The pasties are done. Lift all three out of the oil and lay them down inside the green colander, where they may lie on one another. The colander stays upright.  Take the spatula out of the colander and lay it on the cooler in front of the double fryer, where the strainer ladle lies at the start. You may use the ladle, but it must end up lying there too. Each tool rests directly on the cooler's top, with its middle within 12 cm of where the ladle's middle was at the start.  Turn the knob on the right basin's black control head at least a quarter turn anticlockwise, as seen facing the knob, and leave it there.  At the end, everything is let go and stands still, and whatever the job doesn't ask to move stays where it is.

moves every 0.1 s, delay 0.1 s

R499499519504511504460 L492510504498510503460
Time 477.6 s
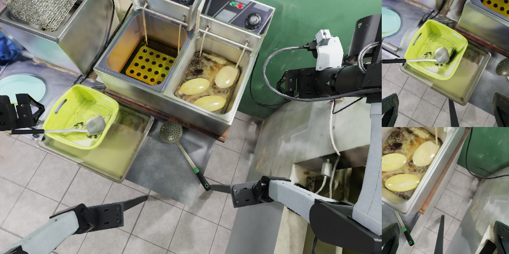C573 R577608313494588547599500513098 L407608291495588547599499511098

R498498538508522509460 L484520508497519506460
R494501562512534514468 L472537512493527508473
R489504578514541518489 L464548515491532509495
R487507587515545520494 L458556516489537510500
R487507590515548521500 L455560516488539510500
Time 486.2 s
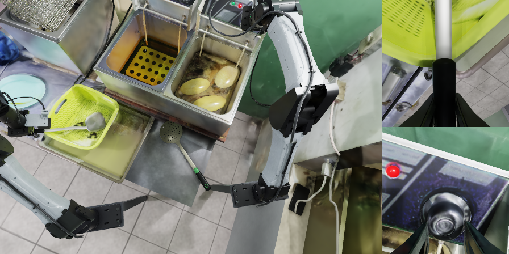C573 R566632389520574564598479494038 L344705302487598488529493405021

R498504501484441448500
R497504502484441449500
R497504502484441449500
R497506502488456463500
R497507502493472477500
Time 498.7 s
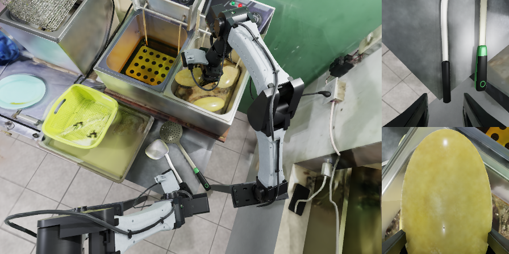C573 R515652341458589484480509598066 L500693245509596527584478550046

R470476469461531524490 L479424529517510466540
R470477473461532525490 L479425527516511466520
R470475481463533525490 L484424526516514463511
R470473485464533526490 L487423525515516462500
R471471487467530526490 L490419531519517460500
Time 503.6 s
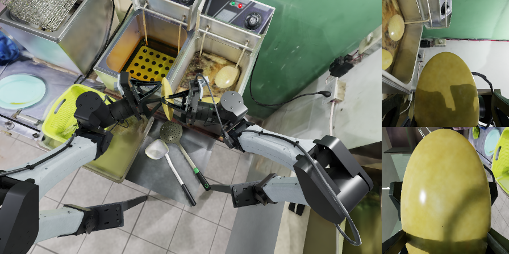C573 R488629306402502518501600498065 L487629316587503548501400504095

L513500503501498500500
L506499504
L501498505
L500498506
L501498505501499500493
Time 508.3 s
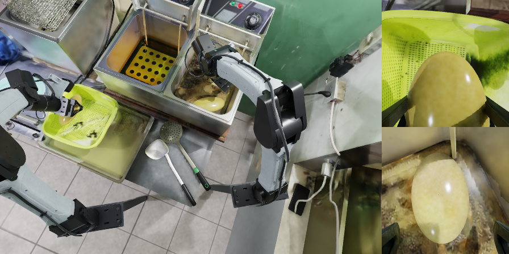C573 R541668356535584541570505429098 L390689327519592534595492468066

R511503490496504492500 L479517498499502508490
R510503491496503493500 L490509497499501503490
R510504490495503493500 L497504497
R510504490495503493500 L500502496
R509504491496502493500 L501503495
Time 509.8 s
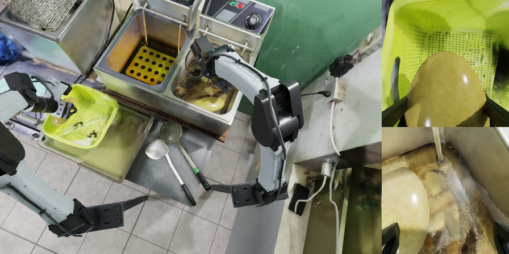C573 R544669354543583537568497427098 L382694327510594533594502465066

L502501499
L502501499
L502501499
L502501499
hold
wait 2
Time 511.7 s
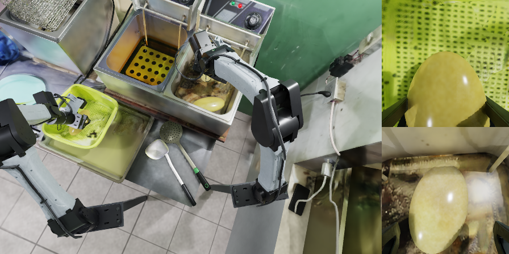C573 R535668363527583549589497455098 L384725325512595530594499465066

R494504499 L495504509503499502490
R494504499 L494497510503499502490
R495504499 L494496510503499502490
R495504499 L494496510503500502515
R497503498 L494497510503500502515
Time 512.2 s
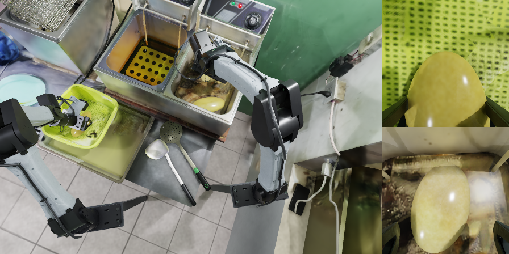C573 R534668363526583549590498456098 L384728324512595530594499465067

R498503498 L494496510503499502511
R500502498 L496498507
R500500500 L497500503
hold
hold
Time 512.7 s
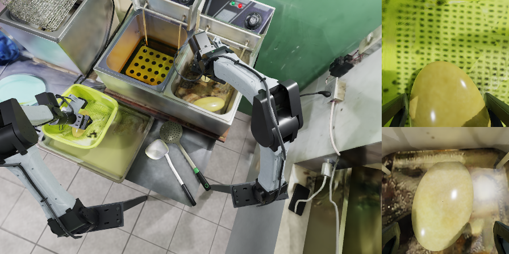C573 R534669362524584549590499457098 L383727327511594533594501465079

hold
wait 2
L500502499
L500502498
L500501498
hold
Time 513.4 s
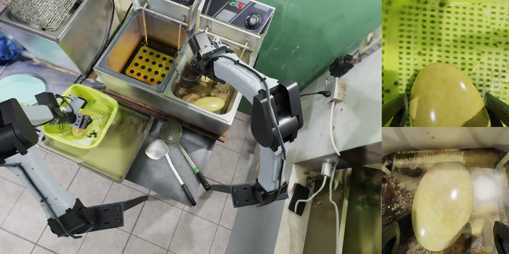C573 R534669362524584549590499457098 L383727327511594533594501466079

hold
R500499495500511499500
R500500489499522498500
R492499492500523498500
R489501495500521499500
R496502494500514498500
R505502494499510497500
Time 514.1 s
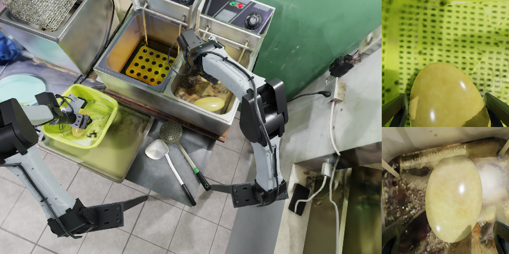C573 R527668363530584546582501443098 L382727327510594533594502466079

R511502493499507496500
R510500496499505497500
R508501498500504497500
R507501499500503497500
R506501499500502497500
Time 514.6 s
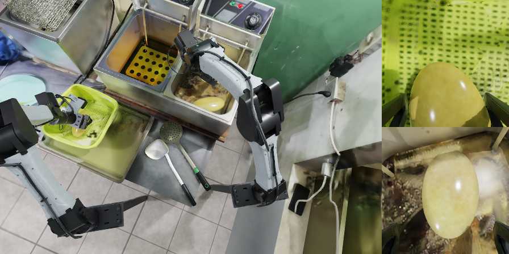C573 R528668361534584543579500439098 L382727327510594533594502466079

R504500500
R502500500
hold
hold
hold
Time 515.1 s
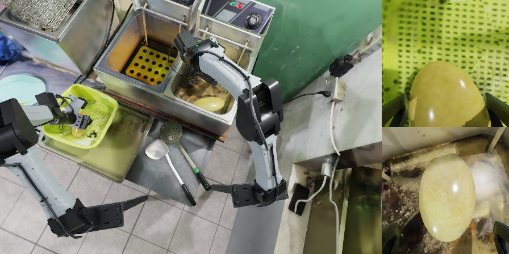C573 R529668362536583543578499437098 L382727327510594533594502466079

R499508502501500502500
R498516504502500503500
R499526502
R498534500
R498534499499500501500
R498532499
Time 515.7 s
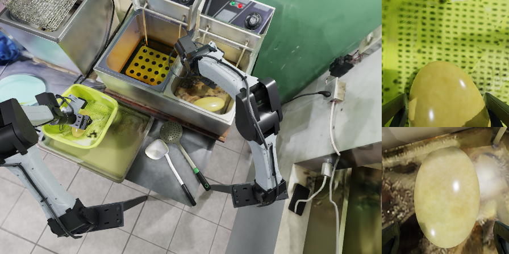C573 R529675361536583543578499437098 L382727327510594533594502466079

R503522505499499501500
R509515509
R511509513
R513506514
R508505510
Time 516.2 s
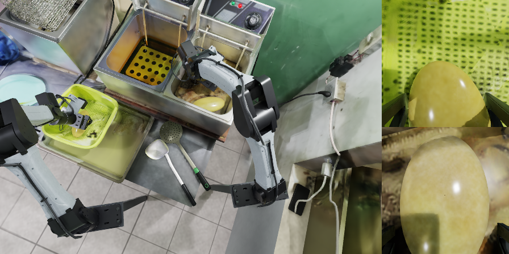C573 R532681363537583542577498436098 L382727327510594533594502466079

R501503506
R497502503
R497502503
R497502503499499502493
R497502503499499502493
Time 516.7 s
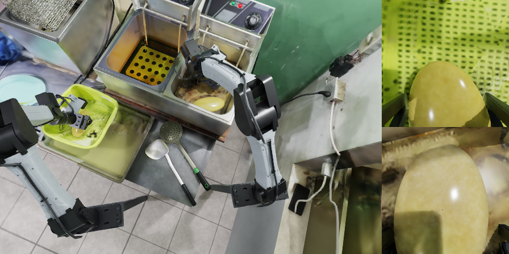C573 R534682365538583542577497437097 L383727327510594533594502466079

R497502502499499502486
R499502499499499502486
R499501499499499502486
R499501499499499501486
R499501499500500501486
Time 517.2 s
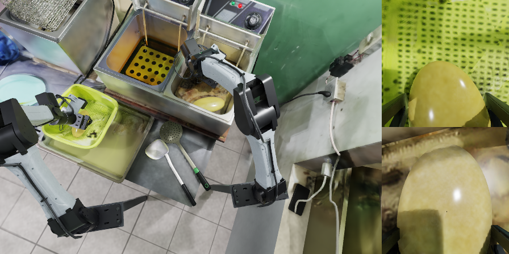C573 R533682366537583542578498437082 L383727327510594533594502466079

R499501499500500501486
R499501499500500501493
R499501499500500501493
R499501499500500501493
hold
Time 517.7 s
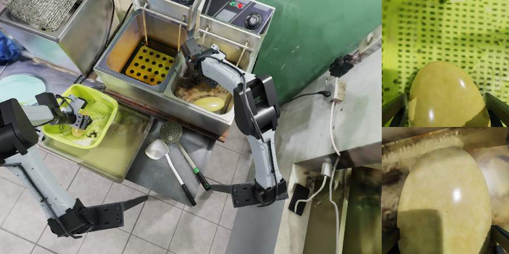C573 R533682366536583542578498437082 L383727327510594533594502466079

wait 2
R501490493498500500490 L502488497498500499500
R502479487496500499490 L504475493496500498500
R500460485496500499490 L505452492496500497500
R497442483 L504431495497500497500
R486421486503498507490 L512415498499498493500
R475404491511497515490 L521410496499496488500
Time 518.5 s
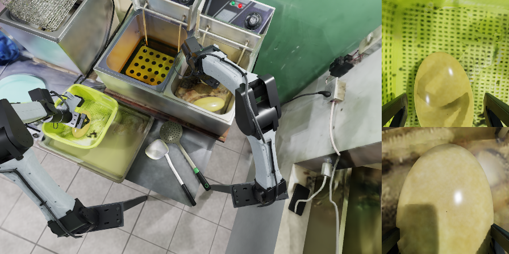C573 R534679362535587536578493438082 L384715324513595529594498466079

R458400481518491529490 L541417492498493477500
R447406471522487540490 L556424489496491469500
R445425457522483546490 L569431488496489463500
R442437458522482550490 L576434489496488459500
R441442461523482552490 L578435488496488458519
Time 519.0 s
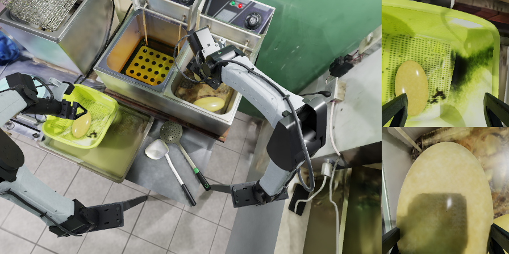C573 R521653347496587549581532451082 L398685323535589531593473474079

R440438462523482554490 L577436487496487457519
R440430462525482556490 L576437488495487456511
R440422461527481558490 L575435490496487456500
R444419459527482558490 L572432494498488457500
R447418456526482558490 L570430496499489457500
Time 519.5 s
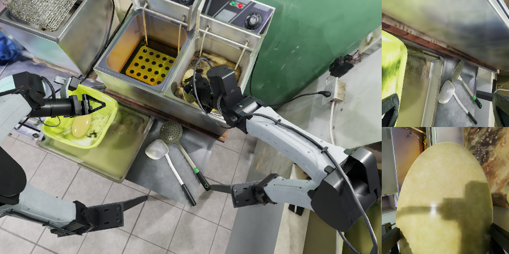C573 R506646325442561554556578473082 L427664318568565535572431489097

R454421458525483554490 L565431498501490460500
R460422459524485552490 L561433498501491463500
R469432469520489542490 L557434497501491464500
R475444477516492534490 L553433499502490465500
R485457489512496522490 L548433500504490466500
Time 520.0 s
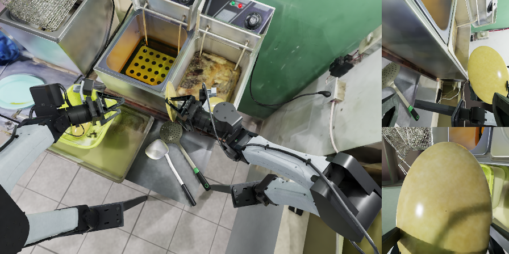C573 R492639308413518545516598491082 L454647311584533542536407501097

R492467496509499515490 L546432500505490467500
R497468499508500511490 L543443497505492472500
R497471500507500509490 L539453495504494478500
R497475500506500508490 L521461500506494485500
R498476500506501508490 L505468507507493490500
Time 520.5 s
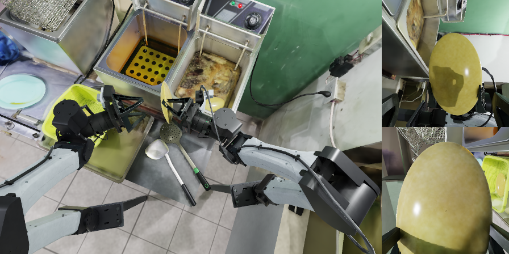C573 R489636306410509543508600495082 L473636306590510543507401508097

R498476500506501507490 L495474510508492494500
R498476500506501507490 L495480508507494496500
R498478500506501507490 L496484506506496498500
R499480501505501506490 L497486505506496499500
R499484502504501504490 L497488504506497499500
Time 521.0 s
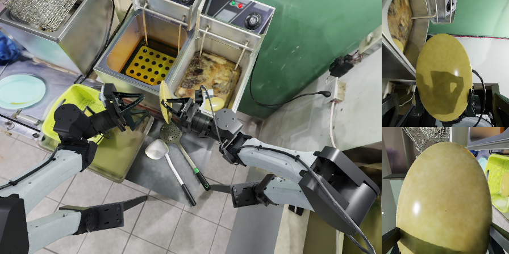C573 R489633305410505543504600497082 L474632307588504547501400507097

R500490502502501502490 L498491503505498499500
R500493502 L499495502
R500493501
R500494501
R499495501 L499502501
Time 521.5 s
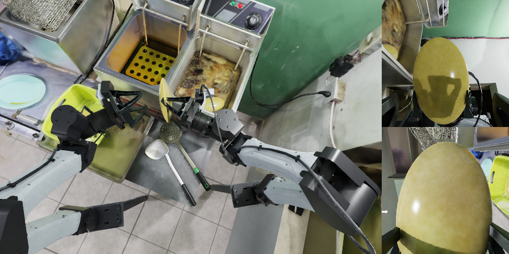C573 R489631305410502544502600500081 L474629307587500549500400501097

L500502501
L500502501
R500504500 L500502501
R500504500 L500502500
R500504500 L500502500
R500504500
R500503500
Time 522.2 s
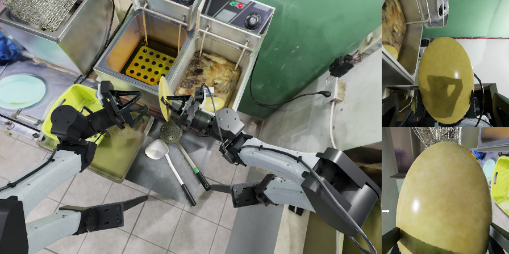C573 R488629306410501544501600501081 L474629308587500549500400501097

R500502500 L500502500
hold
hold
hold
hold
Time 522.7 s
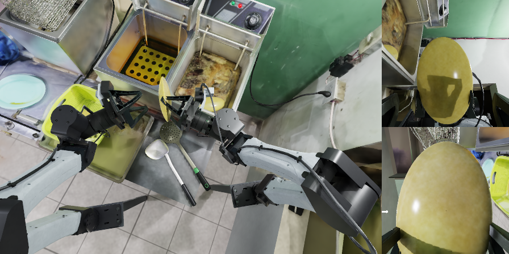C573 R488630306410501544502600500081 L473629308587500549500400502097

hold
L504508509494499504500
L509514518490498508500
L517510530489498511500
L522506537490498513500
L527504534493499510500
L528505530496499508500
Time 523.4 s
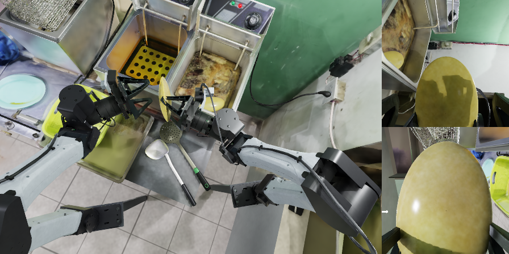C573 R488630306410502544502600500081 L478628318586511550507401509097

L528510520497500505500
L528508514498501503500
L518503508
L510499504
L504496502
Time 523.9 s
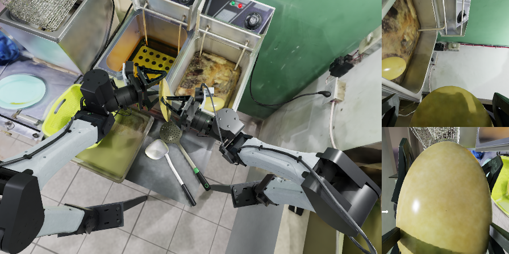C573 R488630306410502544502600500081 L488632324586518548513402514097

L503496502
L503496501
L503496501
L502496501
L501497501
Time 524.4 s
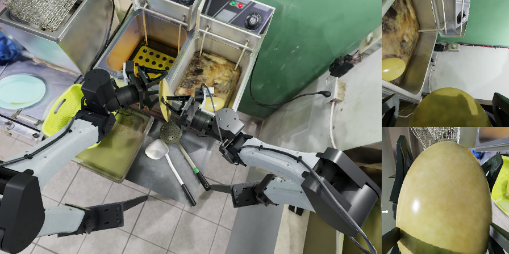C573 R488630306410502544502600500081 L488631325586518549513402513097

hold
hold
L502500491
L503499483501499500500
L504498475
L504495469
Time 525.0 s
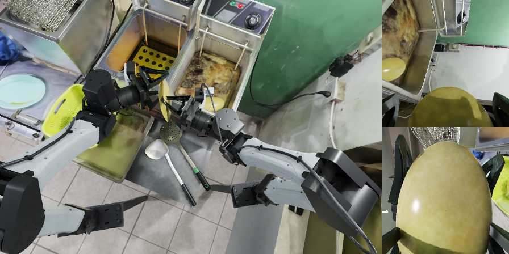C573 R488630306410502544502600500081 L489632324585519549514402514098

L502491477
L501493486502500499500
L498495494
L498497496
L498497496500500498493
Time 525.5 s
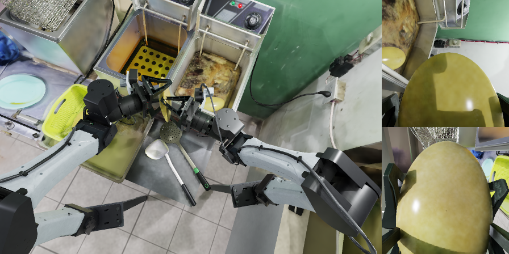C573 R488630306410502543502600500081 L491631317586519548514402513098

L498497495500500499493
L498496496501500499486
L498498497500500499486
L499499498500500499486
L499499499500500499486
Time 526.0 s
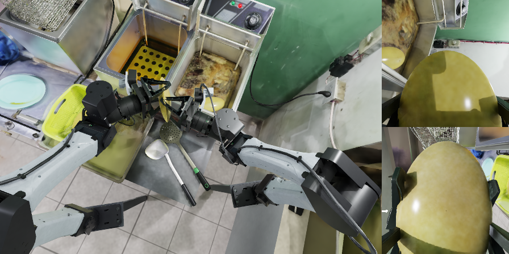C573 R488630305410502543502600500081 L491630317586518549514402512083

L499499499500500499486
L500499500500500500486
L500500500500500500493
L500499500499500500493
L500500500499500500493
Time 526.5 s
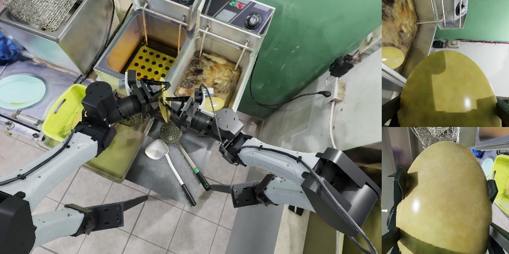C573 R488630305410502543502600500081 L491630316586517549513402512081

hold
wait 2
R500500500500500501518
R500501499500500500518
R512506493500499497513 L500500499500501500490
R523515487500499493500 L502499498500502500490
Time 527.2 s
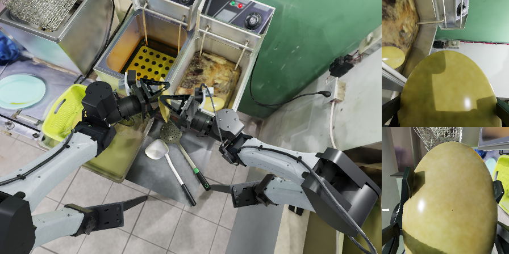C573 R488629305410500543501600501098 L490631316585518549513402513081

R529526498508500480500 L491503489500504502490
R528539513515501466500 L481505482500505504490
R516554529518499454500 L462516479503508511490
R506562535518497447500 L451525480506512518490
R505563535517492445493 L445539488507514525490
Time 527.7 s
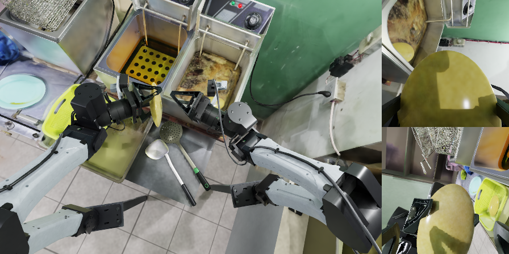C573 R497628312414508550522595521098 L482633313585524547519403515080

R508568533515489443493 L445550492505516529490
R517570528513485443491 L447549498508519532490
R521569523511481443495 L446552502509521535490
R527567516508476444500 L444557502508521536490
R531564510506472445500 L441559504507520537490
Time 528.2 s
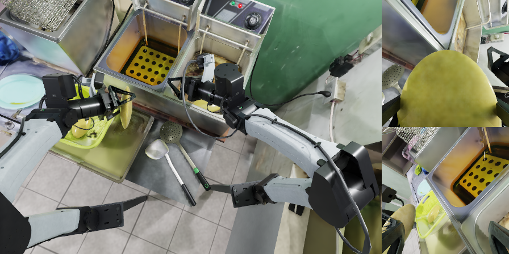C573 R499636332425540553565558549087 L456648316576551541554416504080

R536562503503468448500 L438560506506519538490
R539561495500465450500 L435559509506518538490
R542560487497461453500 L433558511506518538490
R544558481494458455500 L432557512506517538490
R545556474492455459500 L432557514505516538490
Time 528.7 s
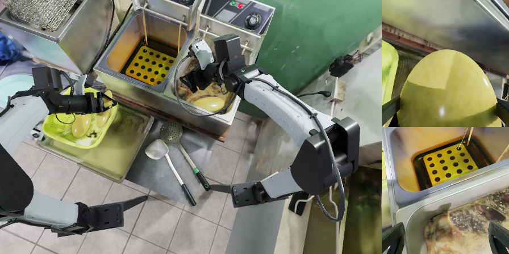C573 R509645344442569543564507576087 L431668321553577535584448488080

R546553469490453462500 L431557514505516538490
R545554460487450467500 L436552516505514535490
R544554455485449470500 L440548516505513532490
R541553450482450476500 L452539514503511526490
R538551448480453480500 L461533512502509521490
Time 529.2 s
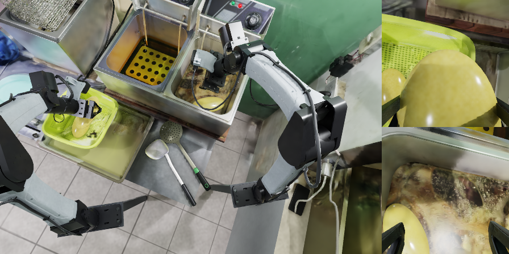C573 R523656345458588521516484597087 L408687324523591533595485474080

R531542452480464486500 L476522508501506513490
R524534457480474490500 L488514504500504507490
R516524462482484494500 L494509503500503503490
R511517466483491496500 L497509502
R509515467483495497500 L498509501
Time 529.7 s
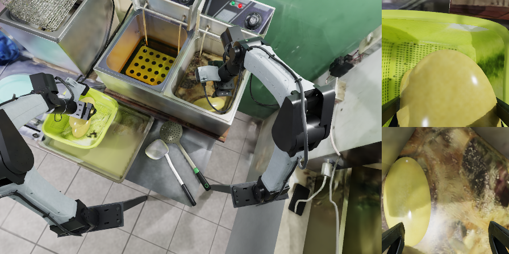C573 R530664341467594505479487597087 L401692326514593534595497469080

R509515468483497497500 L498509501
R509515469483498497500 L498509500
R508515469483499497500 L498509500
R508513471484500497500 L498508500
R506509474486500498500 L498505500
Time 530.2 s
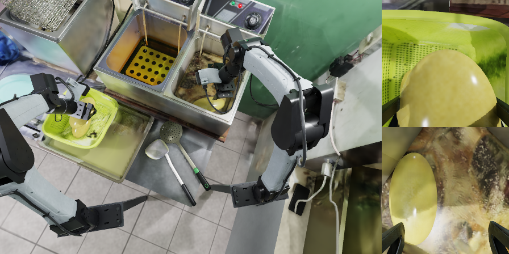C573 R531666339469595500476492597087 L401694326514593533595497468080

R504504478489500499500 L499502501
R502502483492500499500
R501501487494500500500
R500501492496500500500
R500501495
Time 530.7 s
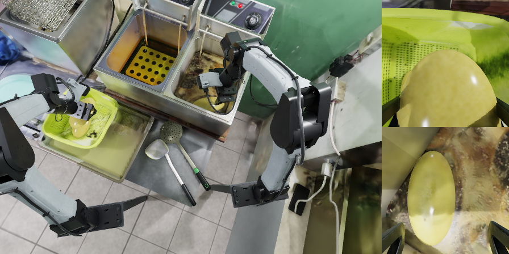C573 R533668334470595492476501597087 L401694327513593533595498467080

R500501498
hold
hold
hold
R495508501502503500500 L499512504502499501490
R490515503503506501500 L497525509504499502490
